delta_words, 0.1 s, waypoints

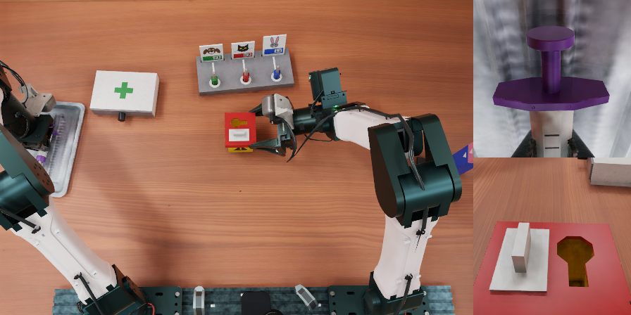R 31 840 345, -94 35 -3, -2 1 100, 78. L -446 863 315, 4 99 -14, 100 -5 -8, 17. Camera 897, -1 95 32, 100 1 0

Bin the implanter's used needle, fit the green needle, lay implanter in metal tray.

R away 1 tipaway 0 close 12 L right 80 up 54 away 7 tipaway 18 cw 7 tipright 7 close 15
